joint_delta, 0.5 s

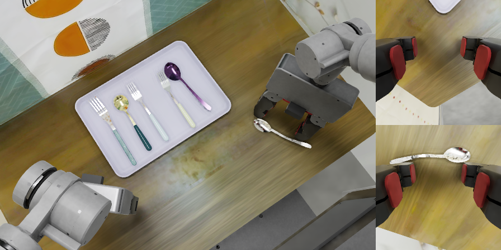R joints 46 114 90 95 -148 -43 58, 294 -240 19, -3 6 -100, 91 42 0, 106. L joints -62 84 -145 108 30 64 -23, 370 270 96, 0 1 -100, -71 -70 0, 106. Camera 222 128 1032, 20 -14 -97, -56 -83 0

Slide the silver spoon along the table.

R525497542538513538681499
